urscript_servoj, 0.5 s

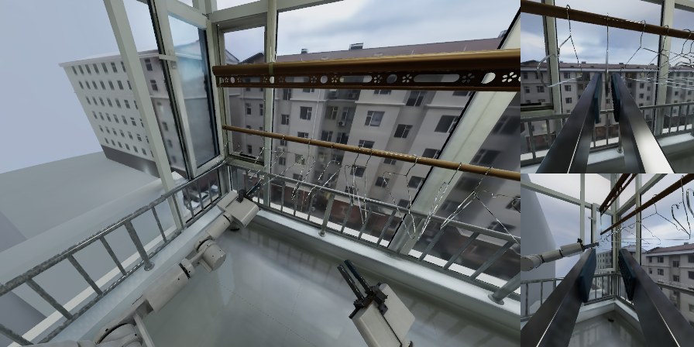R joints -81 42 17 -91 53 -69 -22, 363 -270 -28, 76 49 43, 54 -84 1, 26. L joints -113 -107 125 -64 10 -16 -11, 669 2 76, 71 -63 31, -66 -75 -1, 10. Torso joints 46. Base. Camera 49 -1 470, 88 0 -47, 0 -100 0
servoj([-1.4160, 0.7402, 0.3025, -1.5933, 0.9273, -1.2084, -0.3788]) # right
rq_move(186) # right
servoj([-1.9792, -1.8754, 2.1782, -1.1125, 0.1824, -0.2736, -0.1842]) # left
rq_move(228) # left
set_torso([0.046])
set_base([0.000, 0.000, 0.0000])

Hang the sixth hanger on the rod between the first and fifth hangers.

servoj([-1.5110, 1.0026, 0.4766, -1.4226, 0.9864, -1.3547, -0.6562]) # right
rq_move(197) # right
servoj([-1.9306, -1.8349, 2.1950, -1.2140, 0.1878, -0.2528, -0.1983]) # left
rq_move(178) # left
set_base([0.000, 0.000, -0.0024])
